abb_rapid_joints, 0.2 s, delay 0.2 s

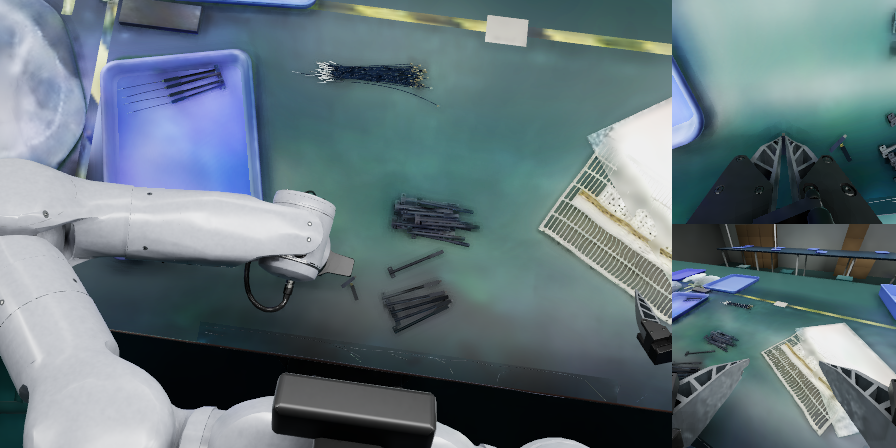R joints 6 51 -33 -120 51 5 33, 254 -402 184, 78 29 -55, 35 -94 1, 81. L joints 26 -48 15 -118 -142 13 71, 242 82 14, 1 0 -100, -12 -99 0, 4. Camera 91 16 1081, 21 3 -98, 13 -99 0
T_ROB_R: MoveAbsJ [5.8,50.5,-32.6,-120.4,51.3,5.5,33.2], vmax, fine, tool0;
T_ROB_R: g_MoveTo 80.8;
T_ROB_L: MoveAbsJ [25.7,-47.8,15.5,-117.5,-142.0,12.5,71.3], vmax, fine, tool0;
T_ROB_L: g_MoveTo 4.2;

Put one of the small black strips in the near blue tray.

T_ROB_L: MoveAbsJ [22.9,-43.8,13.5,-121.1,-145.7,13.4,73.3], vmax, fine, tool0;
T_ROB_L: g_MoveTo 0.0;
